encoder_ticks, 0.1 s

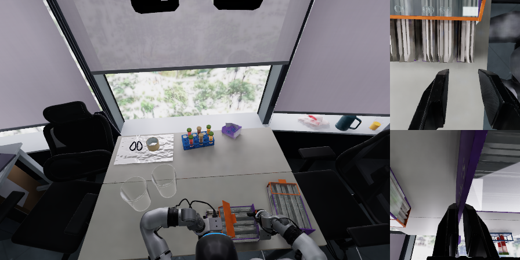R joints -47 -101 46 -25 -54 -38 34, 257 -240 82, 46 0 -89, -1 100 -1, 5. L joints -105 51 -75 -30 -105 67 4, 180 4 108, -1 -35 -94, -100 -1 2, 29. Camera -48 46 1020, 69 -1 -72, -4 -100 -3
1515,900,2575,1767,1435,1615,2434,5,858,2624,1194,1711,854,2814,2098,29

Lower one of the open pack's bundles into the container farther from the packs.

1515,900,2575,1767,1435,1615,2434,0,895,2615,1175,1682,866,2784,2146,28
